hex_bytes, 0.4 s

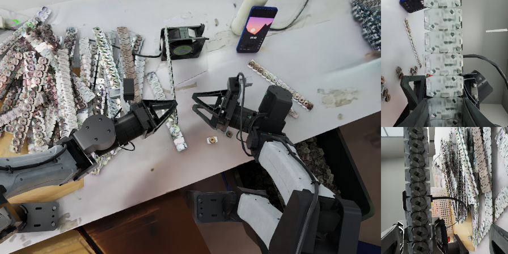R 117 618 194, -92 17 36, 16 99 -6, 76. L 46 596 174, 86 9 51, 8 -100 5, 30. Camera 756, 15 97 21, 99 -16 0

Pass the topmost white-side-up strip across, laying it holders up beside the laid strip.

7D37778FE86B8218153827FF7F38018087FE80CFF8
